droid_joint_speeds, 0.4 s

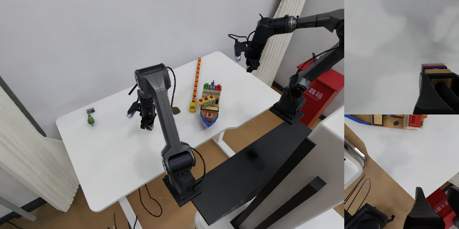R joints 27 71 -46 -14 65 -17, 208 -249 307, 14 -15 -98, 75 -63 20, 38. L joints -11 130 -67 2 28 -50, 353 223 60, 0 0 -100, 58 -81 0, 31. Camera -257 508 932, 53 -37 -77, -57 -82 0

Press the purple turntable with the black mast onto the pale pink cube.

[0.00, 0.00, 0.00, 0.00, 0.00, 0.00, 0.70, -0.29, -0.02, -0.10, 0.01, 0.13, -0.35, 1.00]
